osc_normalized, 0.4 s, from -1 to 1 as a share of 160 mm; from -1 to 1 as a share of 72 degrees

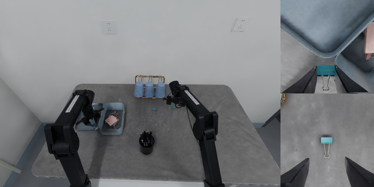R 541 -197 84, 38 -9 -92, -19 -98 2, 49. L 338 325 125, -4 -1 -100, 67 -74 -2, 23. Camera -121 15 854, 71 4 -71, 3 -100 -2

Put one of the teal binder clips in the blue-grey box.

[0.000, 0.000, 0.000, 0.000, 0.000, 0.000, 0.00, 0.239, -0.480, -0.187, 0.000, -0.005, -0.209, 1.00]
